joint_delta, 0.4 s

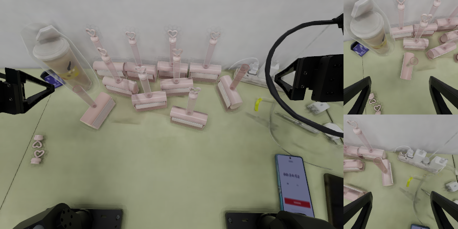R joints -11 61 56 -44 -9 -11, 298 -259 223, 67 4 -74, 7 -100 1, 90. L joints 26 63 63 -57 23 31, 271 293 227, 63 -13 -77, -20 -98 0, 90. Camera 103 1 451, 43 1 -90, 2 -100 -1

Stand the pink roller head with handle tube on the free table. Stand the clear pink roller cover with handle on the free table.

R529450316746461504492 L598438307662673645492
